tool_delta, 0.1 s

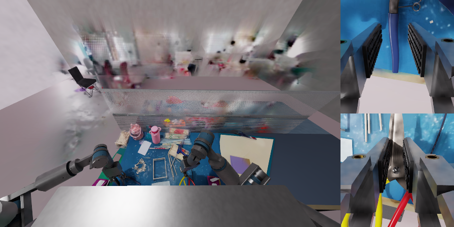R 97 699 228, -4 99 15, 97 0 26, 13. L -341 818 181, 6 98 -20, 97 -1 25, 28. Base. Camera 866, 0 66 75, 100 0 0

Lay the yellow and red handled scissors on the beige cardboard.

R511519511500498500487 L500500500500500500502 B500500500
